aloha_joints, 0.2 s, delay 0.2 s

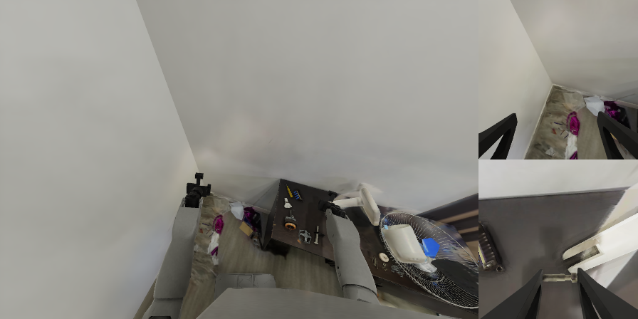R joints 3 -11 -17 74 -15 -34 -3, 536 -508 83, 61 -25 -75, -39 -92 -1, 38. L joints -6 8 1 -97 -1 39 0, 591 300 219, 78 10 -62, 0 -99 -16, 89. Torso joints -30. Base. Camera 158 59 958, 66 0 -75, 1 -100 0
[-0.113, 0.146, 0.018, -1.686, -0.019, 0.683, 0.006, 0.99, 0.053, -0.192, -0.304, 1.296, -0.254, -0.587, -0.052, 0.42, -0.030, 0.000, 0.000, 0.000]

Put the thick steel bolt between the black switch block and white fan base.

[-0.113, 0.146, 0.018, -1.686, -0.019, 0.683, 0.006, 0.99, -0.038, -0.194, -0.231, 1.171, -0.221, -0.534, -0.042, 0.00, -0.030, 0.000, 0.000, 0.000]
